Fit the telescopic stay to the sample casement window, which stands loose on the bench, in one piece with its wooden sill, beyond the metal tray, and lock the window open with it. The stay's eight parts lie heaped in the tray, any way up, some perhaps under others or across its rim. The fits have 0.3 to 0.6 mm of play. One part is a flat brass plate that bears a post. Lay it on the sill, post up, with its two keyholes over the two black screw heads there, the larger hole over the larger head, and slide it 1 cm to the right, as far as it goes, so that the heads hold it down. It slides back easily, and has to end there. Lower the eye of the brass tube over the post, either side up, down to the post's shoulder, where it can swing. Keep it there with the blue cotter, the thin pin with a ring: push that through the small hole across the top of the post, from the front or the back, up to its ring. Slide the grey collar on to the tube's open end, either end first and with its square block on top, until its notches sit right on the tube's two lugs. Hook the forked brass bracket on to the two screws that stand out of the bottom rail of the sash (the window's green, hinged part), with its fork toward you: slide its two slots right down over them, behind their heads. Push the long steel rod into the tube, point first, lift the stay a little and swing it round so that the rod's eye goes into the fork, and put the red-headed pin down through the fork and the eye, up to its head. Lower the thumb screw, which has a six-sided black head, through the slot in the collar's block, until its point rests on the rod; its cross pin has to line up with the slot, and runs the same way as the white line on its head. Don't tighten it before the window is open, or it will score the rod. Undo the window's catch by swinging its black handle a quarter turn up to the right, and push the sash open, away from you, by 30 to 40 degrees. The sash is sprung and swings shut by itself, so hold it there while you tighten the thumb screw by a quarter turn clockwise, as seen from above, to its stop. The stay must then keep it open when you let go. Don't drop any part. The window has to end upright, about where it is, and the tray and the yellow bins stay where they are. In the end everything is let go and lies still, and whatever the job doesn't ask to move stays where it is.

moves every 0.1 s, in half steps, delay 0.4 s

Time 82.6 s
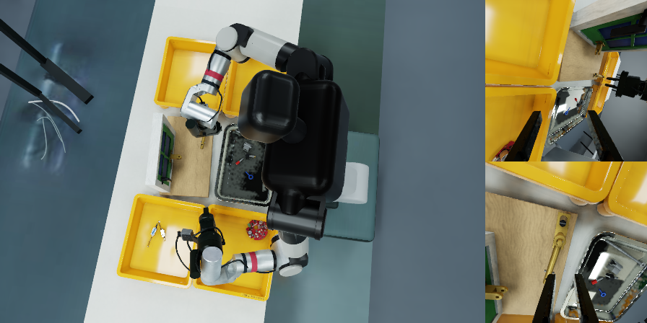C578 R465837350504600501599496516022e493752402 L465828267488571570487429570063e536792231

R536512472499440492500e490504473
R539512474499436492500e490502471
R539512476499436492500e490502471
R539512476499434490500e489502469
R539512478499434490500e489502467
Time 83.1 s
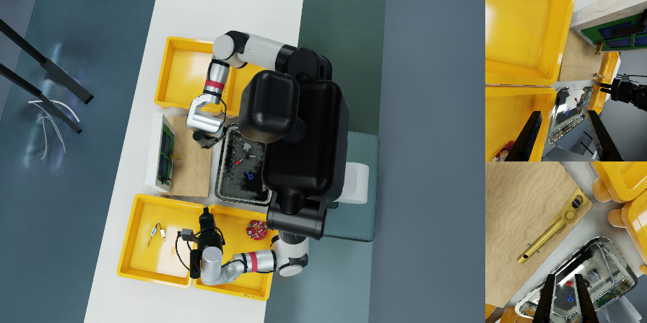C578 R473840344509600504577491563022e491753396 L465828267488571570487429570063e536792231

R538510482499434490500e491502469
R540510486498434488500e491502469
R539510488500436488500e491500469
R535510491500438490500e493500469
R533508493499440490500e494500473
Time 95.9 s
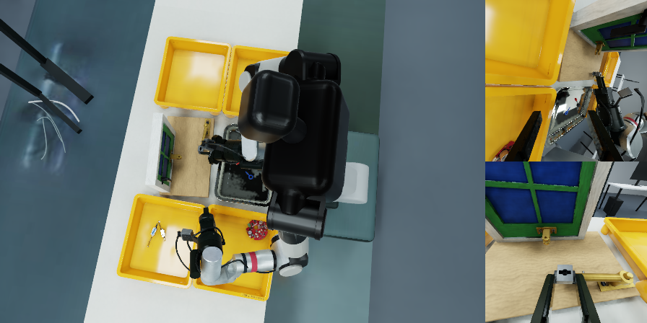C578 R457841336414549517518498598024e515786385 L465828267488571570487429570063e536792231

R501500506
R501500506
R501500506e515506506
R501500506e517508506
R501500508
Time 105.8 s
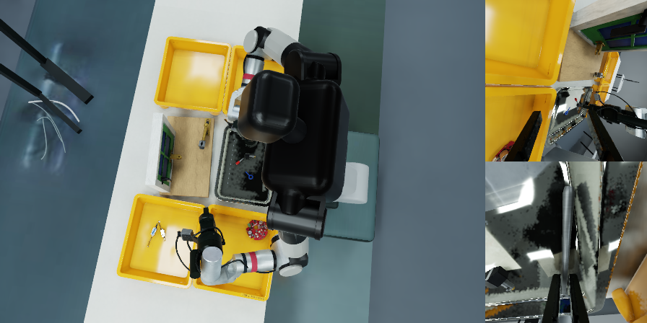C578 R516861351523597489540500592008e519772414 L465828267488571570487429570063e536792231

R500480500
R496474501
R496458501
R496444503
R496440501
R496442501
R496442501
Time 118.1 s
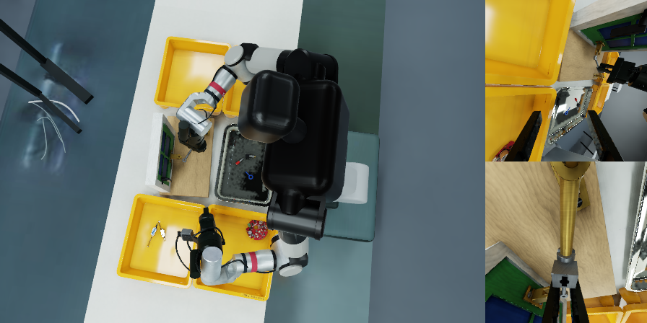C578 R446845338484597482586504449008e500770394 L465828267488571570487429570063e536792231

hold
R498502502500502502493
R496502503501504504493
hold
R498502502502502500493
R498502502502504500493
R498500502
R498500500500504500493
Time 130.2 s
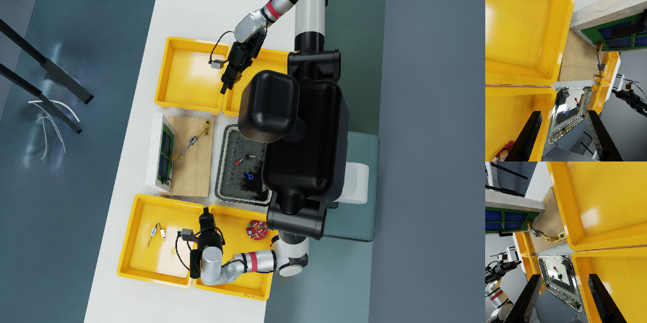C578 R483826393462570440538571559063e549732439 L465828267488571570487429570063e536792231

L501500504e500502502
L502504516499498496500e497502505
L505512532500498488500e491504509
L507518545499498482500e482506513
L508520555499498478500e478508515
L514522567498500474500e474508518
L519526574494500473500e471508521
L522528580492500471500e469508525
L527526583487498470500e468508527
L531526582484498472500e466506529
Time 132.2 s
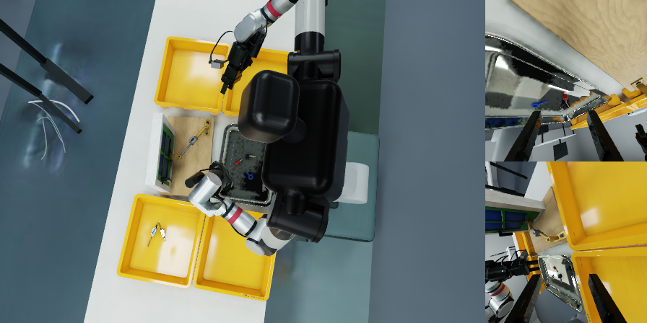C578 R483826393462570440538571559063e549732439 L484846314526588540445480581063e516795248

L515512516483496507500e484496517
L512510512487496506500e486496514
L507506509490498503500e490498512
L503504504494498503500e495498507
Le498500502
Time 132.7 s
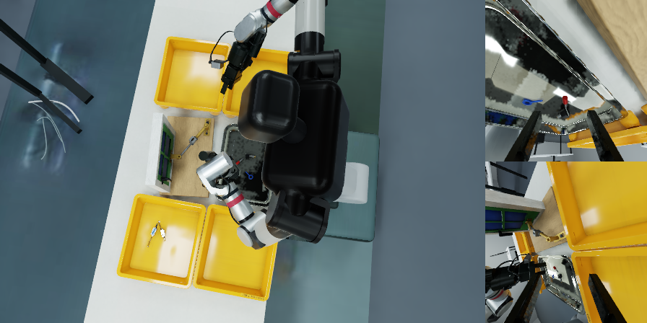C578 R483826393462570440538571559063e549732439 L490851321523595522439497579063e511795254

hold
hold
hold
hold
L500506502500502500465
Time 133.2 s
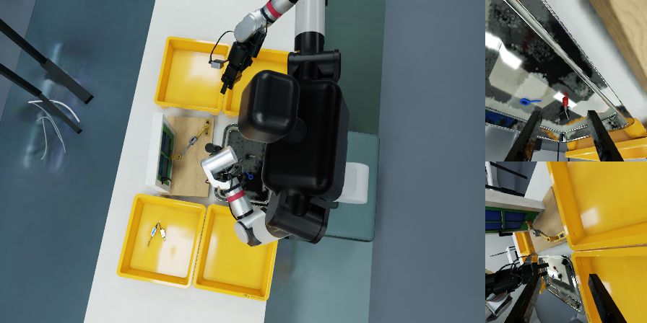C578 R483826393462570440538571559063e549732439 L491852322520597516438500578063e509794256

L503514504500502500465
L505518503500500500479
L505518505500500500495e476490491
L507518503e472488488
L500518498
L504520501
L506520501
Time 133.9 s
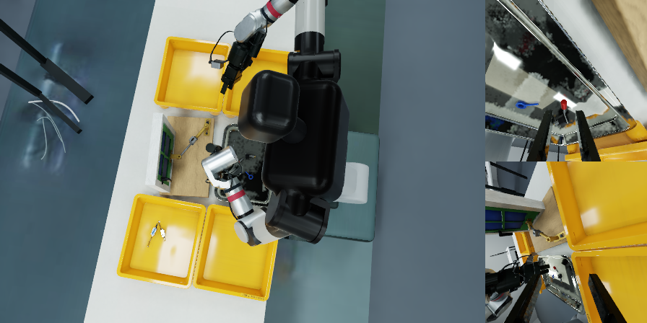C578 R483826393462570440538571559063e549732439 L492855323520597517438499578028e509794256

L506514501
L506510501e490496498
L504508501e486494498
L500508498
L500506498
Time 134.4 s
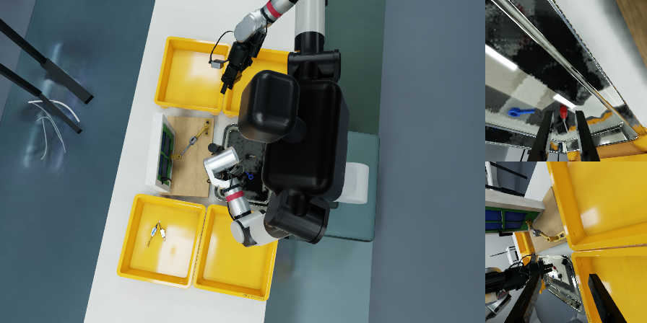C578 R483826393462570440538571559063e549732439 L492859324520597516438499579028e506793255

hold
L500500500500500500473
L500500500500500500473
L500500500500500498487
L500500500500500498490
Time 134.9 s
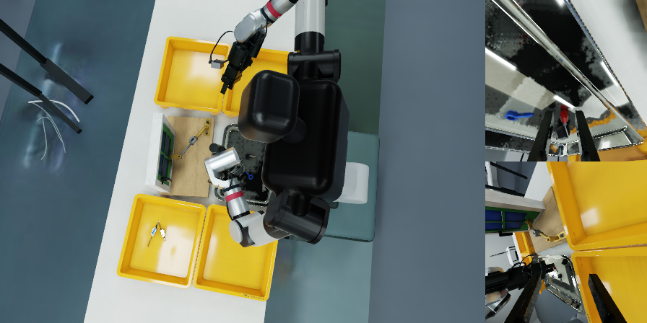C578 R483826393462570440538571559063e549732439 L493861324520597516438500579028e505792255

L500500500500500500490
L500500500500500500490
L500496500
L502490500
L500480500
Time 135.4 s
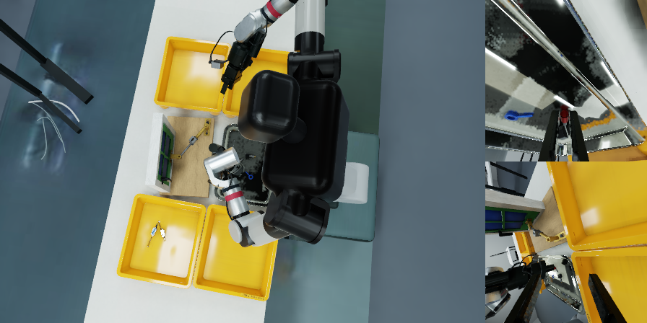C578 R483826393462570440538571559063e549732439 L493861324520597516438500579011e505792255

L500474500
L498458500
L498446500e472486490
L496442501e466482489
L498444498
L500468500
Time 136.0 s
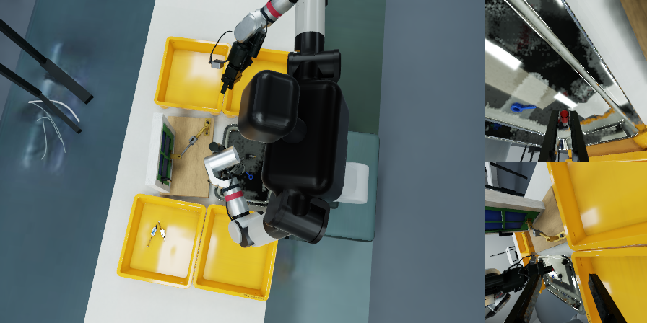C578 R483826393462570440538571559063e549732439 L493856324521597516438500579011e504792254

L498490500
hold
hold
hold
L493502497499500504490e496498501
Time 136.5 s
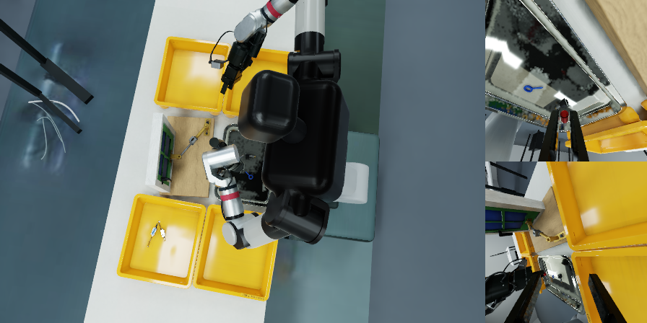C578 R483826393462570440538571559063e549732439 L493845324520597516438500579011e499789253

L481506495496504513490e490494501
L462514492491510524490e483490505
L442516489487514536490e473484506
L423514483485520547490e466480505
L409506483484524555490e462476506
L395494486483526563490e460470506
L387478491484530567490e458466506
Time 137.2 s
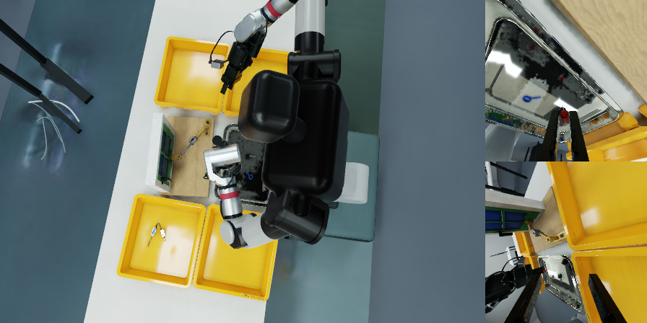C578 R483826393462570440538571559063e549732439 L487846323508599511442496581011e496788253

L384462497484532569490e456462507
L387448505486534571490e458460506
L397436514488538569490e460458504
L412430517488538565490e464458501
L426426521489538560490e466460503
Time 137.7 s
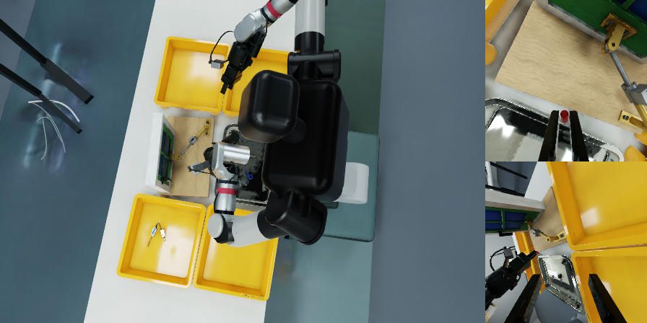C578 R483826393462570440538571559063e549732439 L460844320455589502470483594011e486780255

L445430524490536554490e472462502
L459436522491532546490e476466502
L473448520491526536490e482472501
L482462515494520527490e486478500
L491480507496512517490e492488501
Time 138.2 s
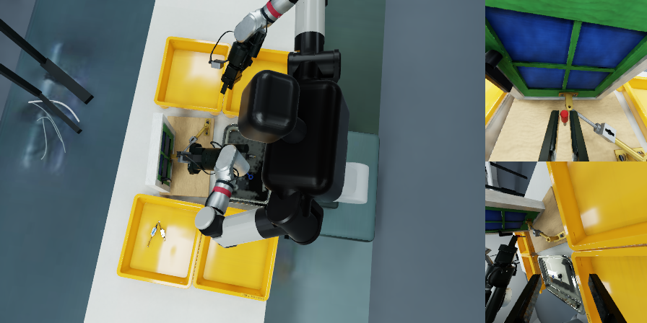C578 R483826393462570440538571559063e549732439 L437826324414549518513487598011e477770256

L496494501497504507490e498494500
hold
hold
hold
hold
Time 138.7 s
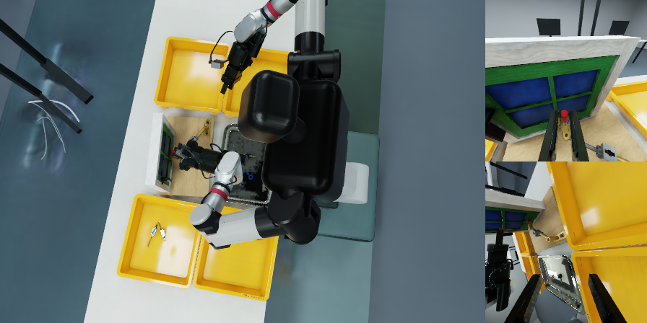C578 R483826393462570440538571559063e549732439 L432816328409527532533498594011e473765256

L498510500e503504504
L498534502e510518513
L503558506500500502490e521534521
L505570505499500504490e528542526
L507564505e526536526
L509544503498502502490e519524517
L507518503e509512507
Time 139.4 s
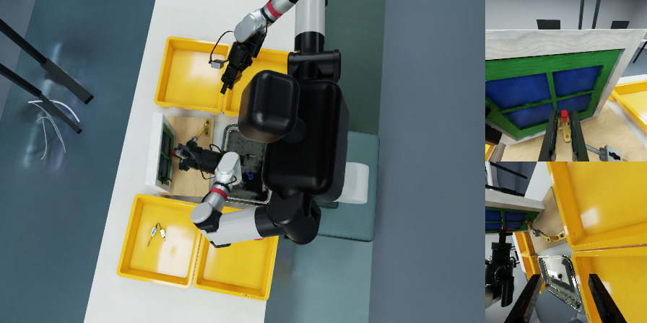C578 R483826393462570440538571559063e549732439 L431820329409526532533499595011e474766257

L504506501
L502502502
hold
hold
hold
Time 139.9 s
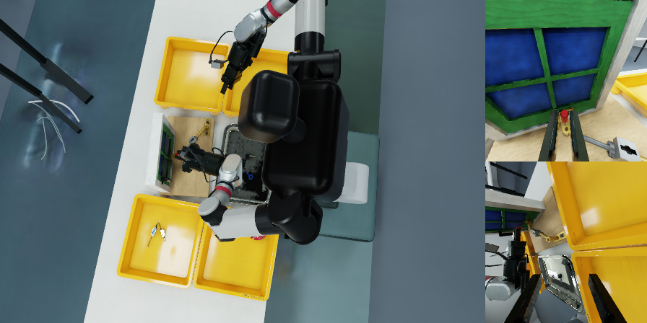C578 R483826393462570440538571559063e549732439 L431830329408524532533501594011e479773262

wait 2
L500502502
L502504502
L502506502
L502506500e518520483
L502504500502500500490e519522479
L499508492
L497506496
L500504498
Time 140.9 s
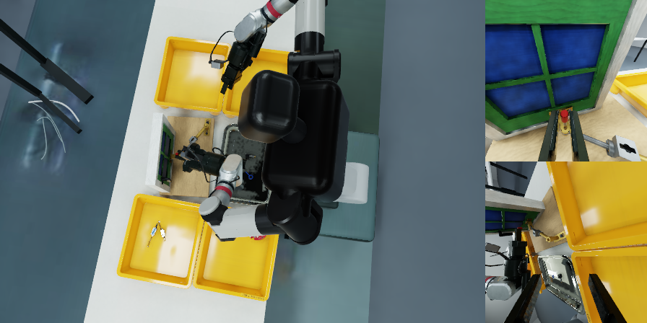C578 R483826393462570440538571559063e549732439 L432831330409524533534500594011e479774262

L502504500e511512492
L500504500e513512490
L499506496
L497504496
L498506498
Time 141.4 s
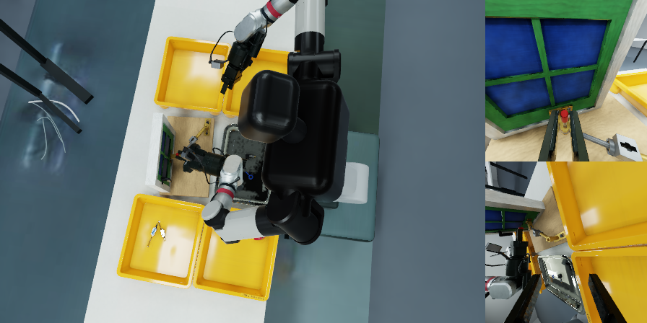C578 R483826393462570440538571559063e549732439 L432832330408524533533500594011e482777260

L500504500
L502504502
L502504502
L500506500
L500506500
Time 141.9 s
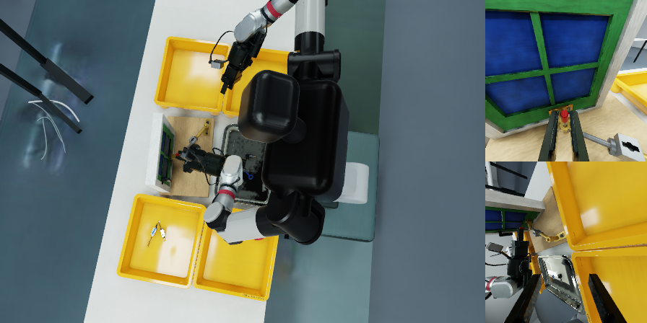C578 R483826393462570440538571559063e549732439 L432833329408524532533500594011e483778259

L502506500e509508495
L502506500e509508495
L500506500
L500504500
L500504500
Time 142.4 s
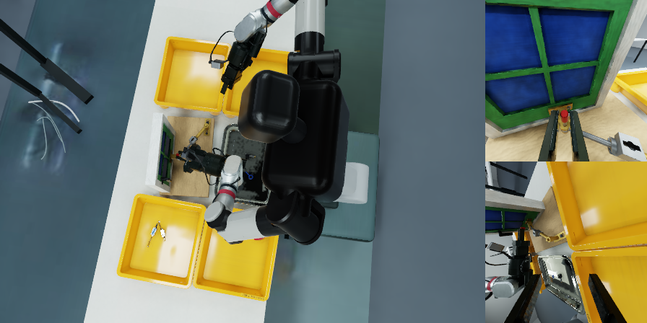C578 R483826393462570440538571559063e549732439 L432834329408524532533500594011e484779259

L500506500
L500506500
L500504500
L500504500
L500506500
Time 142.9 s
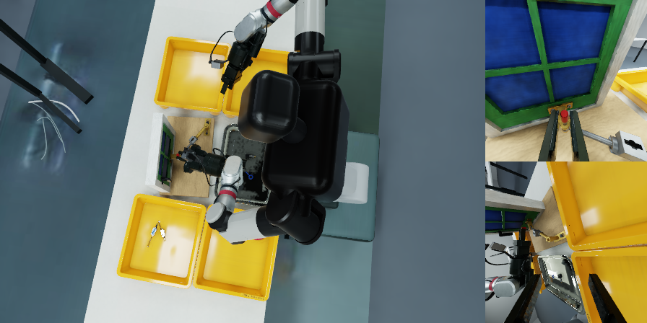C578 R483826393462570440538571559063e549732439 L432836329408524532533499594011e485780259

L500506500
hold
L500504500
L500506500
L500506500
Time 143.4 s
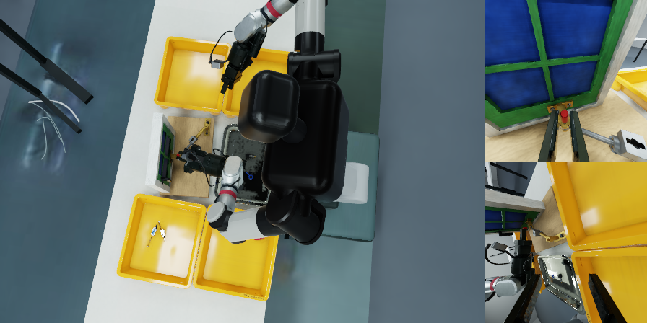C578 R483826393462570440538571559063e549732439 L432837329408524532533499594011e486780259

hold
L500504500
L500506500
L500506500
hold
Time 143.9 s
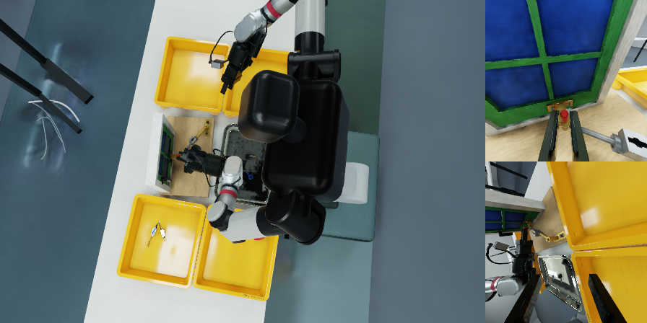C578 R483826393462570440538571559063e549732439 L432838329408524532533499594011e486781260

L500504500
L500504500
L500506502
L500504502
L500500500
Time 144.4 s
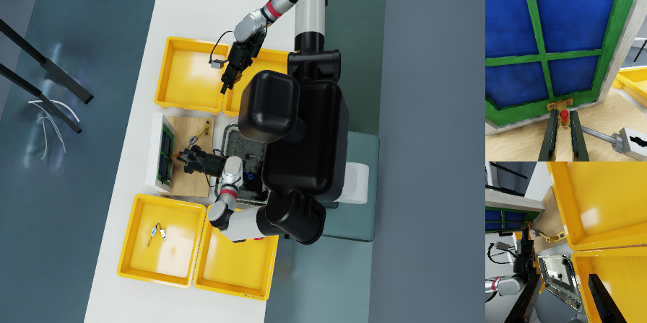C578 R483826393462570440538571559063e549732439 L432839329408524532533499594011e487781260

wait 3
L500500500500500500514
L500500500500500500509
L500500500500500500506
hold
hold
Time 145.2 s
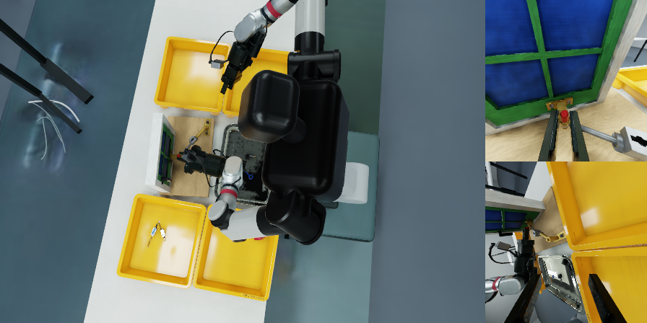C578 R483826393462570440538571559063e549732439 L432839329408524532533499594012e487782261

hold
L506498497
L511496494
L515496494
L515496494
L515496494
L513496494
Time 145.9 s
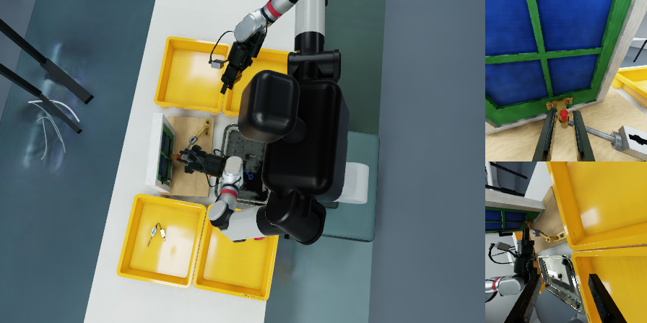C578 R483826393462570440538571559063e549732439 L433839329408524532533499594020e487782260

L512496496
L510496497
L509498495
L509498495e510508488
L508498497e511508490
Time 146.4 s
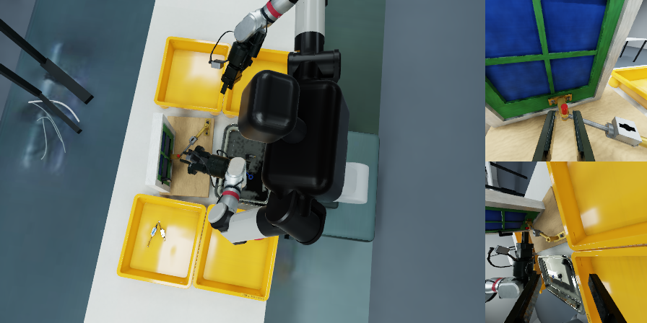C578 R483826393462570440538571559063e549732439 L436838328408524532533499594020e487782258

L509488495500498500540
L511474494500500500540
L508484497500500500528
L500494498500498500510
hold
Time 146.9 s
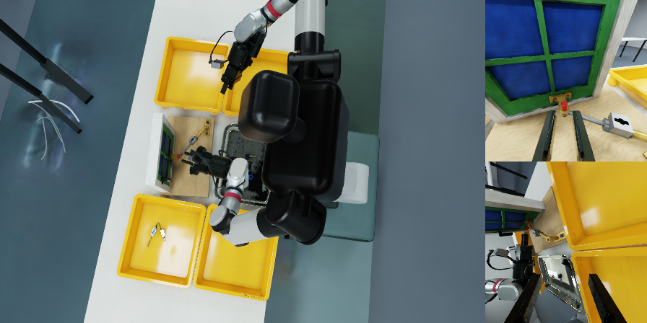C578 R483826393462570440538571559063e549732439 L438836327408524532533500594027e488782256

hold
hold
L497504494502500498500e499498492
L490518473502500488500e494490471
L479532442502500473500e487476439
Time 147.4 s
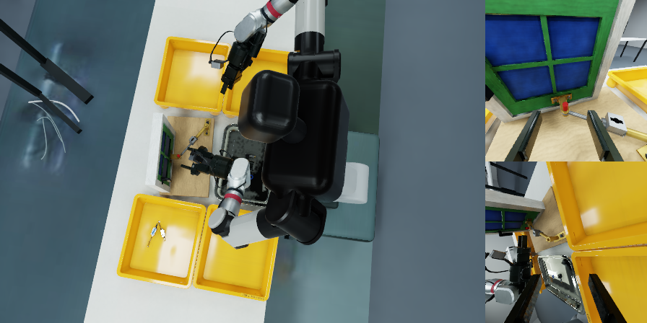C578 R483826393462570440538571559063e549732439 L439834327408524532533500594062e487781254

L478534420506498463500e483462416
L482526408512496458500e487450401
L492512404515496455500e494438394
L502494409517498455500e500426395
L515476423522498458500e507420402
L523462438523498464500e516422417
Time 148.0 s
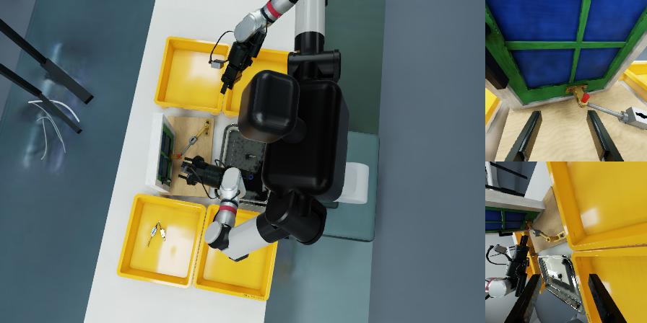C578 R483826393462570440538571559063e549732439 L436840315416542534531488594062e485775241

L527456453520498471500e518428433
L524460468515498478500e517444451
L515474481508500487500e512466472
L505490491e506486489
hold
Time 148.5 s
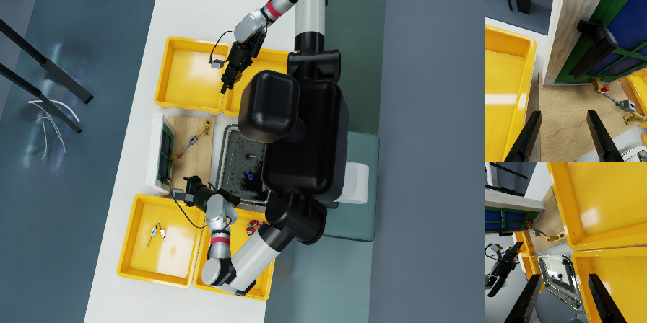C578 R483826393462570440538571559063e549732439 L439836296436564543520460589062e486757217

hold
hold
hold
L502502498502500500500e504500497
L503502495505500495500e509498493
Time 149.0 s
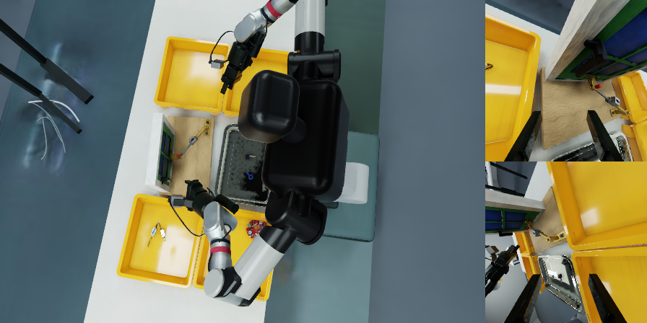C578 R483826393462570440538571559063e549732439 L442831292441567546516454587062e488750211

L502504490511500492500e514494486
L506508483514500488500e519492481
L513510476514502484500e523488478
L516508471517502481500e527484476
L521508462517502477500e528482473
L528510455515504476500e528478473
L533506452514504474500e529476475
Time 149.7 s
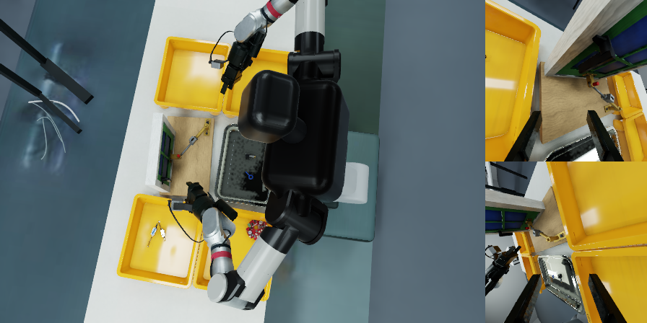C578 R483826393462570440538571559063e549732439 L444832291447567553513445582062e491749208

L541506447510504472500e527474478
L542502445508504471500e525472480
L545500447506504471500e522474483
L541500449502506475500e518476487
L538500456501506480500e513480490
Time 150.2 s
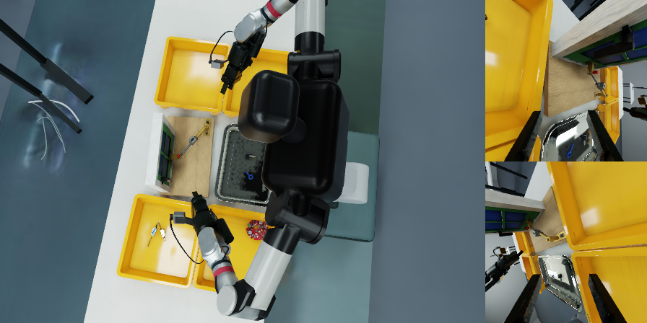C578 R483826393462570440538571559063e549732439 L452833281465567565502431572062e498743202

L527498466500502484500e509484493
L515498480500500490500e505492495
L505500491e502498498
L501502496
hold
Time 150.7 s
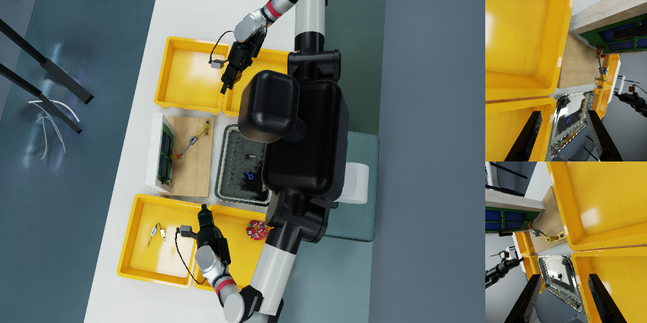C578 R483826393462570440538571559063e549732439 L462833270485570569489429569062e503737198

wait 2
R501500496e500502500
R505504481498494502500e498510500
R512510460494484503500e498526498
R519516436490476503500e495540497
R522520420491472505500e491550493
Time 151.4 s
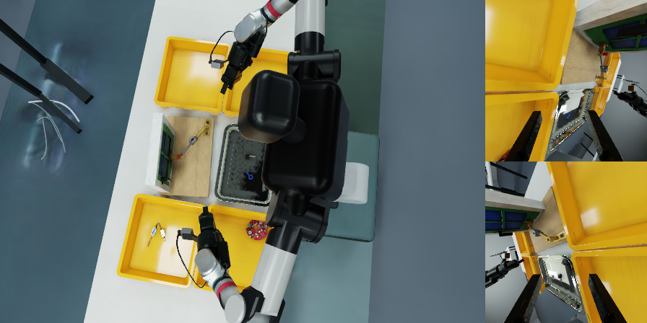C578 R483826393462571440538571559063e549732439 L464833268487570570487429569062e504736198

R531522400489464506500e484558488
R539520381485456508500e475568484
R543520372485448510500e468574476
R552520365488440512500e457576468
R560518361490434516500e447576459
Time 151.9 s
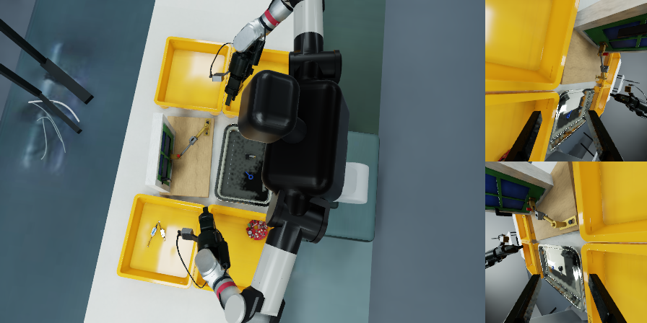C578 R488830379473566430523575562063e547741438 L464833268487571570487429569062e504736198

R568516364491430520500e438572451
R572516374493424523500e431566442
R574520388496420527500e421560431
R570524402501418530500e417550421
R565528421505416536500e414538414
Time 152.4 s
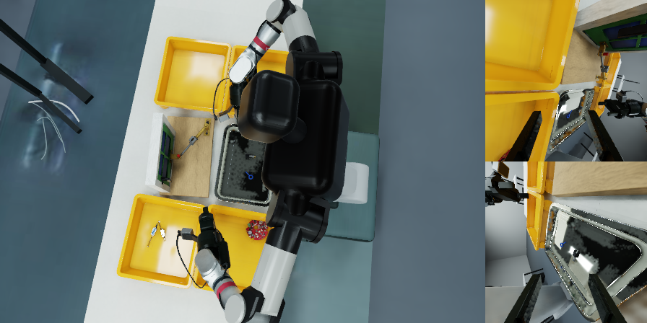C578 R502836345509557418481581555063e536759430 L464833268487571570487429569062e504736198

R550530440506416542500e415526408
R534534456511416543500e421514405
R513534468513420547500e426504400
R494532475512426551500e435494403
R479528481512430551500e444486407
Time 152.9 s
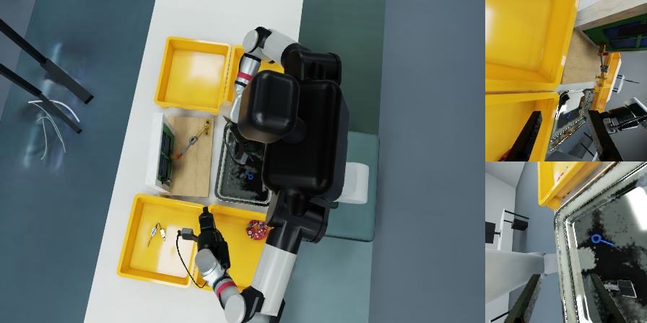C578 R521843320547567442428567520063e516772410 L464833268487571570487429569062e504736198

R467522483514436551500e452482410
R459514482511444549500e463480417
R457506480509452543500e471480428
R459502480508460537500e478480437
R463500483507468531500e486484448
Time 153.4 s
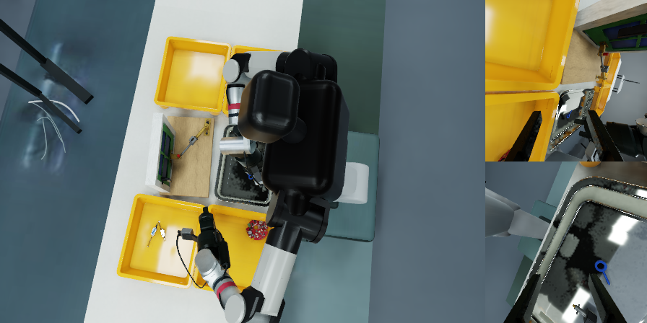C578 R520851314536592484410529467063e499772386 L464833268487571570487429569062e504736198

R474498486504476524500e490488463
R484498490502486514500e495492479
R495498497501494506500e499498490
hold
hold
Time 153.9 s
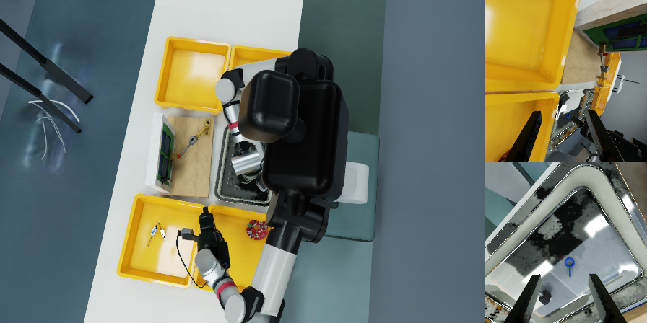C578 R509853309504600499423503436063e493768370 L464833268487571570487429569062e504736198

hold
hold
R502502498500500500472
R502504498500500500472
R502504500500500500485
R504506499
